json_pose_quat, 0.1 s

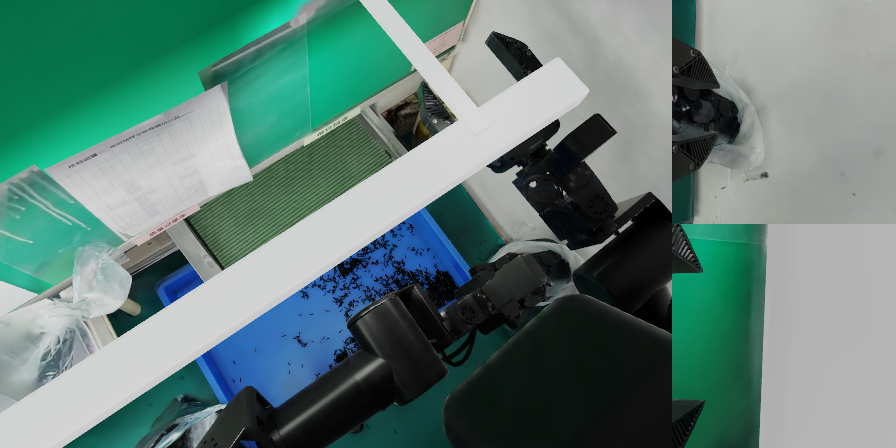R 438 -223 610, 99 6 14, 5 -100 5, 103. L 167 -257 289, -2 -80 -59, -100 2 1, 40. Camera 172 120 1214, 25 -17 -95, -56 -83 0
{"right": {"position": [0.438, -0.223, 0.610], "rotation": [0.002, -0.657, -0.035, -0.754], "gripper": 0.103}, "left": {"position": [0.167, -0.257, 0.289], "rotation": [0.324, 0.625, -0.638, 0.313], "gripper": 0.040}}

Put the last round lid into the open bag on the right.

{"right": {"rotation": [0.003, -0.657, -0.035, -0.753]}, "left": {"position": [0.193, -0.199, 0.300], "rotation": [0.319, 0.627, -0.638, 0.313], "gripper": 0.041}}
